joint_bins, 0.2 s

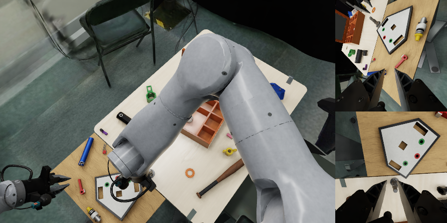R joints 8 -81 -50 -103 69 39 12, 288 -25 87, -1 0 -100, 96 26 -1, 22. L joints 55 -37 -31 -70 26 -51 -35, 408 207 78, 7 -65 -75, -54 61 -58, 22. Camera 91 -19 902, 41 -23 -88, -48 -88 0

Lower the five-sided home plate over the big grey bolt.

133 118 120 129 106 112 142 73 124 128 132 114 146 128 121 71
